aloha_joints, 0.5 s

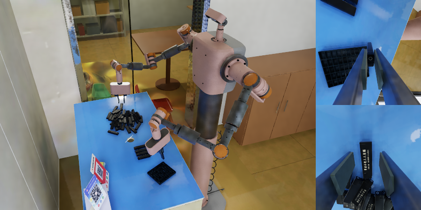R joints 143 -64 -120 -65 41 106 121, 530 -411 42, 0 0 -100, -95 31 0, 34. L joints -131 -66 141 -93 -67 99 18, 457 271 112, -23 -26 -94, -90 -31 31, 9. Camera 825 1243 1141, -28 -78 -56, -94 34 0
[-2.294, -1.146, 2.466, -1.615, -1.169, 1.724, 0.313, 0.12, 2.499, -1.112, -2.089, -1.127, 0.713, 1.851, 2.104, 0.44]

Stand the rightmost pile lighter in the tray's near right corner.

[-2.278, -1.135, 2.463, -1.618, -1.161, 1.706, 0.299, 0.00, 2.499, -1.112, -2.089, -1.127, 0.713, 1.851, 2.104, 0.43]
